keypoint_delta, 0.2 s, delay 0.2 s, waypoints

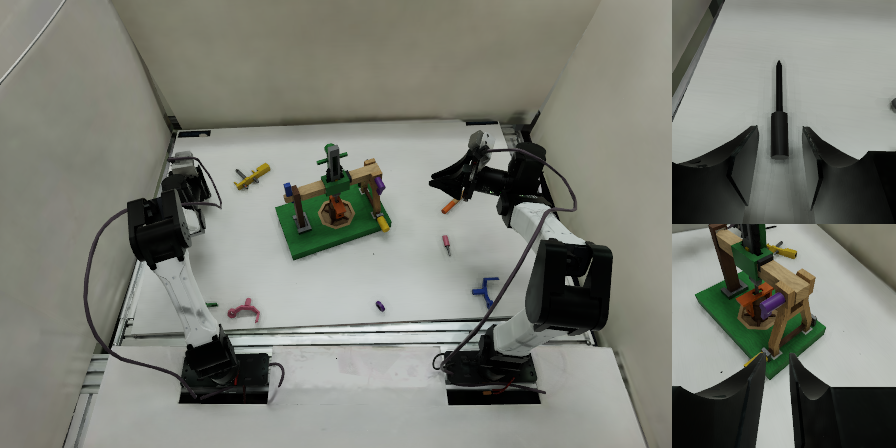R 212 726 571, -92 7 38, 38 -1 92, 18. L -451 920 730, -20 25 95, 98 1 20, 36. Camera 964, -2 85 53, 100 3 0

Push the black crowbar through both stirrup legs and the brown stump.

R500502500499500496502501504 L496522514496501498505502500
